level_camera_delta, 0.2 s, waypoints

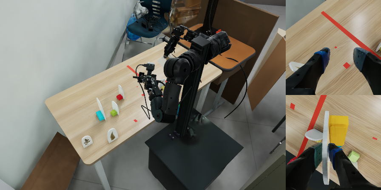R 152 849 1133, -37 92 -14, 36 28 89, 6. L 15 836 929, -13 46 88, 97 23 3, 35. Camera 1048, 0 74 68, 100 0 0

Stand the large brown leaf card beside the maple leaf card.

R556500523515479484494 L495495487497513480504
